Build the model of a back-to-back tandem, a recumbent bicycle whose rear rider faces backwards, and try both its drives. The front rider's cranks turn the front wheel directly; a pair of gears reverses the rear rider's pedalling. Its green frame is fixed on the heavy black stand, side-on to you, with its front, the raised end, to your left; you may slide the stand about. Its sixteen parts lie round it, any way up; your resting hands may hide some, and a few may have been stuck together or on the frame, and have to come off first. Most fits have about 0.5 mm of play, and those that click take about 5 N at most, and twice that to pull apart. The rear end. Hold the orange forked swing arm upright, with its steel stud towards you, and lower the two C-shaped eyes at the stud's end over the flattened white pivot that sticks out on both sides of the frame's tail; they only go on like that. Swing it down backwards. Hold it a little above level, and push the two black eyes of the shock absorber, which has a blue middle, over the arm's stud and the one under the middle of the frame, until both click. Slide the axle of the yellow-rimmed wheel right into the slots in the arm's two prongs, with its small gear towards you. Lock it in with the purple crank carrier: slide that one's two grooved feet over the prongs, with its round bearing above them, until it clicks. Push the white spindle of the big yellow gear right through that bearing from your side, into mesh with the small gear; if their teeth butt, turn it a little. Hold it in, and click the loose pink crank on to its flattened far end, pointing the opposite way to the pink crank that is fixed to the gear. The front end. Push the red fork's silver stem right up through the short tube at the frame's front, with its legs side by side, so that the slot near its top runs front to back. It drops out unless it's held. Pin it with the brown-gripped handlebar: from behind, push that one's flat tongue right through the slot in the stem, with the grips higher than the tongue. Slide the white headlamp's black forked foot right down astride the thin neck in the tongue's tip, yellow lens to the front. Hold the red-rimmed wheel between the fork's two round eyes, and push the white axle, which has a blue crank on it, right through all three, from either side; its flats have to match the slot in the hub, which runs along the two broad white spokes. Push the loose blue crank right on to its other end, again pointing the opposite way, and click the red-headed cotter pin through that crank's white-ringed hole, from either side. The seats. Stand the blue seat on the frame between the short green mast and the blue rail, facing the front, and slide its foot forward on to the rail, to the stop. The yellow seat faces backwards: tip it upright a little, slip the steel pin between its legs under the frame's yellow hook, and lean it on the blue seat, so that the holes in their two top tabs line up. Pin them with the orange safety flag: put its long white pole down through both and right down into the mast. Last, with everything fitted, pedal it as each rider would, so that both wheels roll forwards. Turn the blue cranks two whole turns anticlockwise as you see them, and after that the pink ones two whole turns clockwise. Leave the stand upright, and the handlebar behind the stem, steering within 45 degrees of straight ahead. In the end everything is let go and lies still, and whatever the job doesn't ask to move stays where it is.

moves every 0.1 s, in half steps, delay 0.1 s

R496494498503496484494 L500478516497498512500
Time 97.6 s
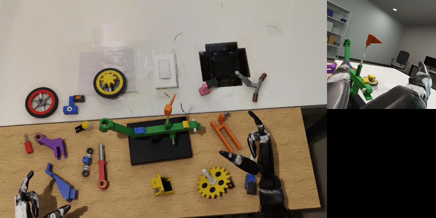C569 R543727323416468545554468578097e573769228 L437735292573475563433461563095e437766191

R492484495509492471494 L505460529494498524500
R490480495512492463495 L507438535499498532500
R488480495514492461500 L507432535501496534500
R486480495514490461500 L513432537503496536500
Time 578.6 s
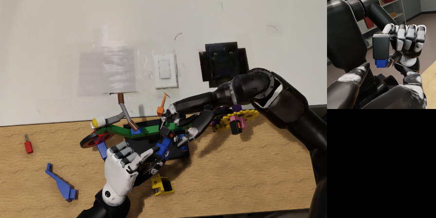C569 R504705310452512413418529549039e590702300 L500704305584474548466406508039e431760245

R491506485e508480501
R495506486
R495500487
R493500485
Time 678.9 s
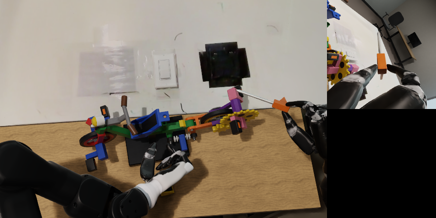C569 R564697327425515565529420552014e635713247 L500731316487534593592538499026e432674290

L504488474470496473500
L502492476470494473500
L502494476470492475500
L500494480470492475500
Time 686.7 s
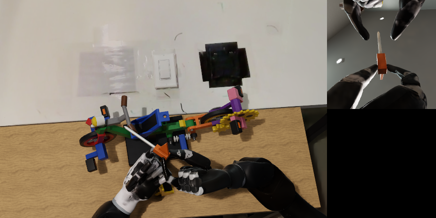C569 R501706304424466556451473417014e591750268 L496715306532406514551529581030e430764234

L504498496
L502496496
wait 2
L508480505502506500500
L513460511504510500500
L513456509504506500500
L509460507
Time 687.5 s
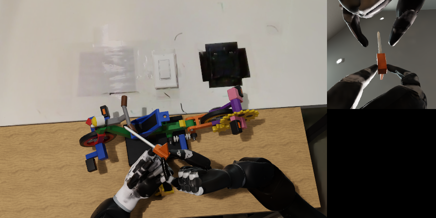C569 R501706304424466556451473417014e591750267 L497711307532406512553528580030e430763237

L510468503
L510468503
L506478501502502500466
L504488498502502500466
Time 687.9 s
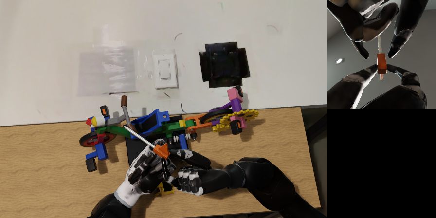C569 R502707304425466556451473417014e591750267 L498706308532406512553528580021e431762240

L502496500500502500493
L502498500500502500493
L502500500500502500493
hold
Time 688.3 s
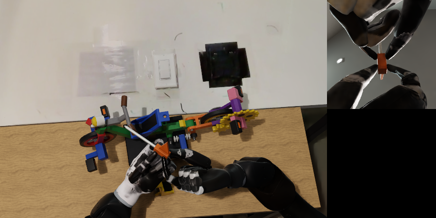C569 R502706304425466556450473417014e591750267 L498706308532406511553528580013e431762241

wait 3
R500500500500500500529
R500500500500500500529
R500500500500500500515
R500498500500500500505
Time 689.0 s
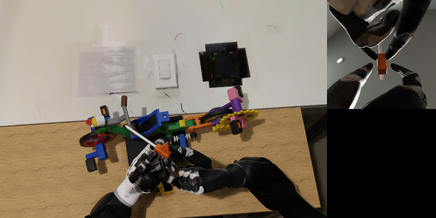C569 R502706304425466556450473417029e591750267 L498705308533406511554528579013e431761241

hold
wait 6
R515508489
R528514481
R534520475 L486496495509492511493
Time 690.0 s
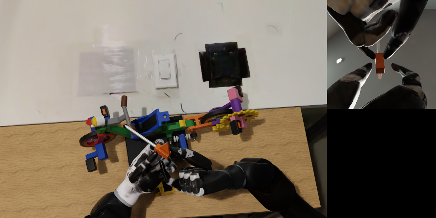C569 R503707302424466555451474417030e592751266 L498705308533406511554528579013e429761241

R538520475 L471494491518486522493
R526512484 L463496490519484528493
R513506495 L461496492521482530493
R504502500 L463494492521482528493
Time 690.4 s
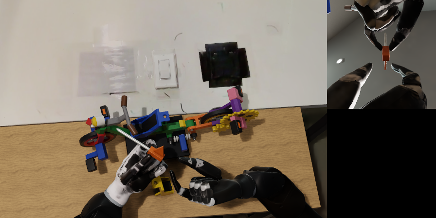C569 R507710299424466556451473417030e597752261 L493705306547412503541525588013e423758240

R504500500 L462496494519482528493
L462498494519482530493
L462498494519480530493
L462498496519480528493
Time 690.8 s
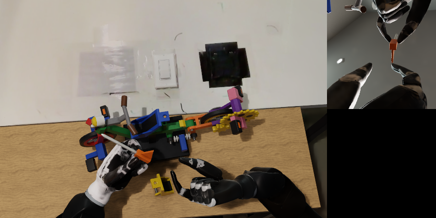C569 R508710299424466556451473417030e597752261 L487704305563423499525519595013e413754238

L462500496519482528493
L458502500517480530493
L458502500517480530493
L458504502517478528493
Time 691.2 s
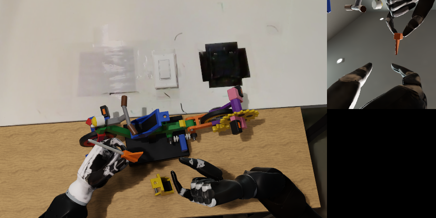C569 R508710299424466556451473417030e597752261 L480703304576435497511510599013e406749236

L457506504517478528493
L455506506517478528493
L453506508517478528493
L451506509518478526493
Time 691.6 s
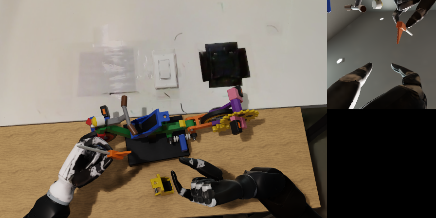C569 R508710299424466556451473417030e597752261 L473704305587452502496497600013e399744233

L451508511518476526493
L453506514518476526493
L453506512518478526493
L455506512518478524493e490494479
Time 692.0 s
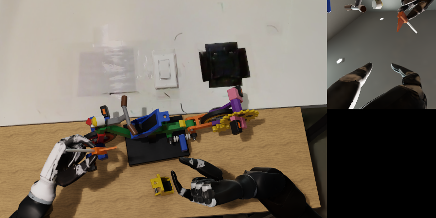C569 R508710299424466556451473417030e597752261 L464705307594469511482479596013e394740229

L459506512518476524493e496500480
L465504511518476524493
L469504509518478524493
L471502511518480526493
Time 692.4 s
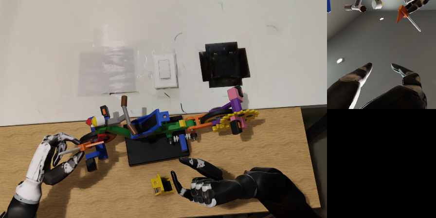C569 R508710299424466556451473417030e597752261 L458706309596481521473464589013e392738226

L475500512518480526493
L477498510517478528493
L479498510517478528493
L479496508515478528493e495496493
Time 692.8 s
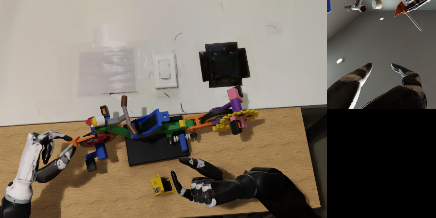C569 R508710299424466556451473417030e597752261 L453706312593498536469445578013e390736225

L479494508514478525493
L477494508514476525493
L477494508512476527493
L476494504510476525493
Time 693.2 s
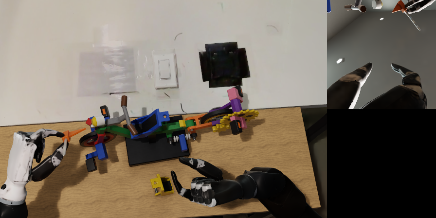C569 R508710299424466556451473417030e597752261 L449705314585511551468433567013e389735224

L476492502508478521493
L482496500506484517493
L484496500505488513493
L484496500503488510493
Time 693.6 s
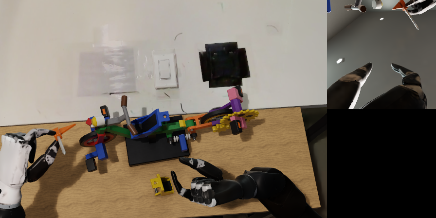C569 R508710299424466556451473417030e597752261 L445704314576518562469426560013e387732223

L484496500503488510493
L484496499503488510493
L484496499503488510493
L490498499501494506493
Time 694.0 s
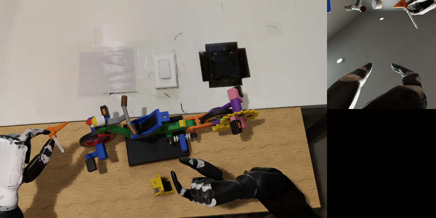C569 R508710299424466556451473417030e597752261 L442704315570522568470423556013e386731222

L496498500
hold
Le504508496
R501518492495506487500
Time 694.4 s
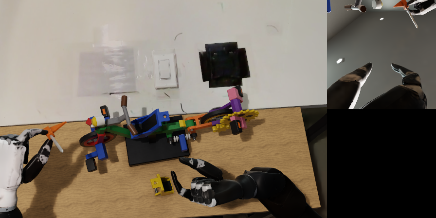C569 R508710299424466556451473417030e597751260 L441704315569523569470422555013e386730222

R501538484492510475500 Le498496498
R502552482489514469500 Le496494500
R503558486487518471500
R501562490484520474500
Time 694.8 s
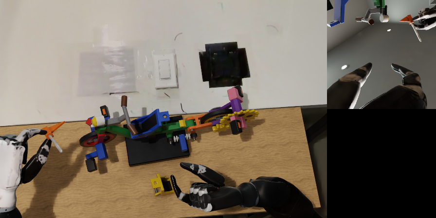C569 R508716297425480563441477423030e602750257 L441703315568523569470422555013e386730221

R499566494482520476500
R493570493482522478500e516498481
R489570493482524482500e511498487
R483572484482522482500
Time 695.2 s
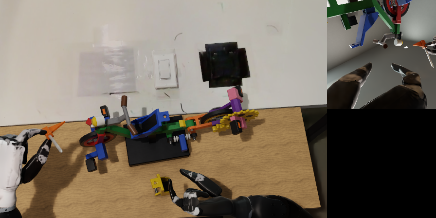C569 R508729297435500576426478437030e604751252 L441704315568523569470422555013e386730221

R480572478484522482500
R482548478487514491500e490508495
R479542466489510493496e494504499
R481548462491512487500
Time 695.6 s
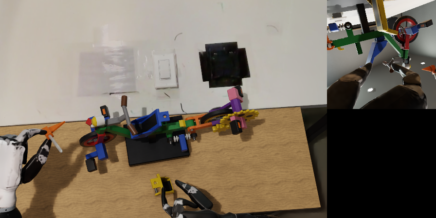C569 R505742293447515584415481450030e602754249 L441704315568523569470422555013e386730221

R481548462491514487500
R483544462495514489500e479516490
R489538469499512490500e489504509
R490530475503506488500
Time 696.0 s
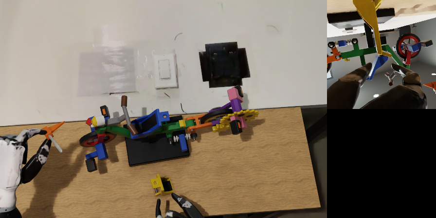C569 R502753285459524588409488461030e599756247 L441703315568523569470422555013e386730221

R493520485505506490500
R495514491503506492500e495490536
R496510500505504492500e494486542
R497504512511504493500
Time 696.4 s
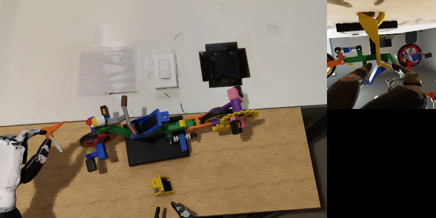C569 R502757284465524590406494465030e598756250 L441703315568523569470422555013e386730221

R499504516511504493500
R501510514509506493500e494482544
R501510514511506493500e493476556
R499504516513504493500
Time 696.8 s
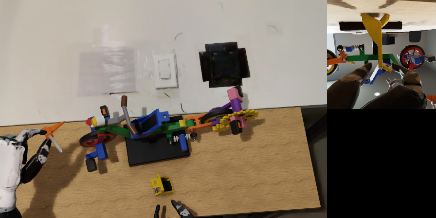C569 R502759286470521593405499469030e597754256 L441703315568523569470422555013e386730221

R499500512509502495500
R497496506
R498496504
R500498504
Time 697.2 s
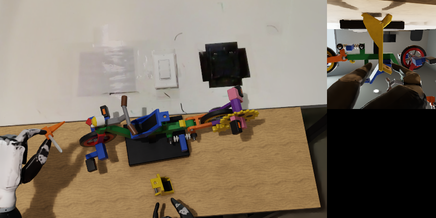C569 R502759287471519594405502470030e596752260 L441703315568523569470422555013e386730221

hold
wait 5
R495500514
R490502525
R488500525e490476547
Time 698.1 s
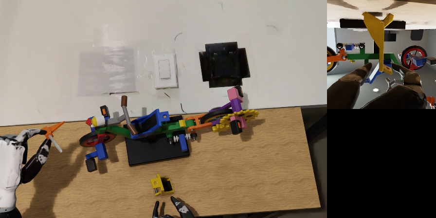C569 R502760289472518594404504471030e596751262 L441703315568523569470422555013e386730221

R490498521e489472553
R490494521
R492496519
R495500516
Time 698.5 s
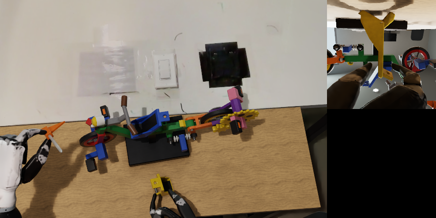C569 R500760293472518594405503471030e594747269 L441703315568523569470422555013e386730221

R495502514e490472543
R495502514e487466551
R493494513
R495494508504498500470
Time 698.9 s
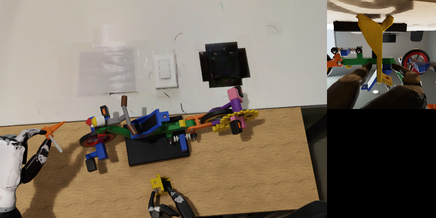C569 R499760295471518594405503470030e592744274 L441703315568523569470422555013e386730221

R498498502502500500470e495490512
Re497492510
hold
hold
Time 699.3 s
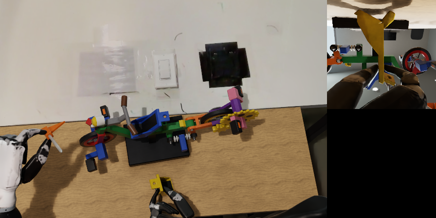C569 R499760296471517594405504470008e592743277 L441703315568523569470422555013e386730221

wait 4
R500474500
R500448500
R507424513502492502498e505432559
R514408527505486507498e522398570
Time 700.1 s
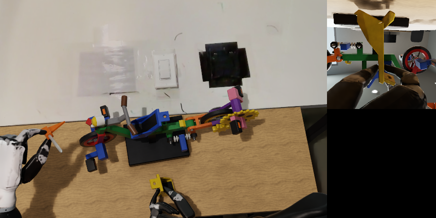C569 R499756295470520593405504469008e592739279 L441703315568523569470422555013e386730221

R535402552516488498498
R552408563519490490498
R557418574515502489498
R556420586511516491498e536382527
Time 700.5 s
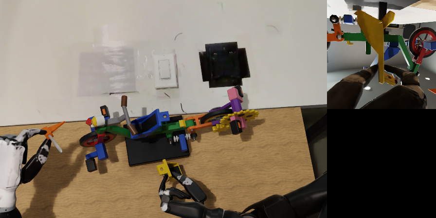C569 R507740306465517592407509464008e599717290 L441703315568523569470422555013e386730221

R542416584507522495498e513390529
R529406581506522499498
R507420571508518497498
R494442562509514493498
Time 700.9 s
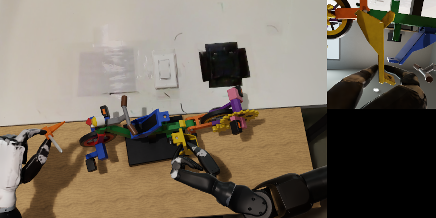C569 R513729318478519596404512475008e602701294 L441703315568523569470422555013e386730221

R487462551507508491498e466438525
R485468537505504492498e468444521
R484482525505502492498
R482496516507500493498
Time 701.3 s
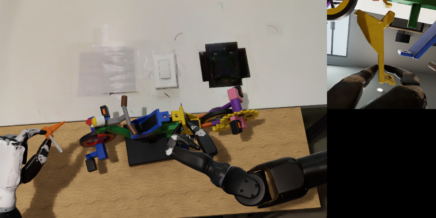C569 R512722328486517597403518482008e597691298 L441703315568523569470422555013e386730221

R485510511503500492498
R487512509503500492498e475482512
R487508507503498492498e477478512
R487504507503498494498
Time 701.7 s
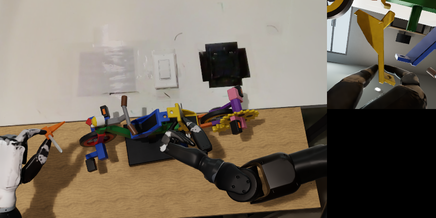C569 R510726330487517598405524483008e593689300 L441703315568523569470422555013e386730221

R487504509503498494498
R489506507503498494498
R492502503
R496502500e492490503
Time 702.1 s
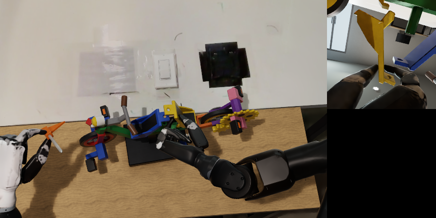C569 R508726332487516598405526484008e591688301 L441703315568523569470422555013e386730221

Re494490501
R498496498
R498496500
R498498498
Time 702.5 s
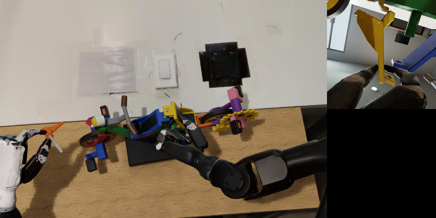C569 R508727332487516598405527483008e590687301 L441703315568523569470422555013e386730221

hold
R498504500500498502498
R498510500
R502510500
R502508500
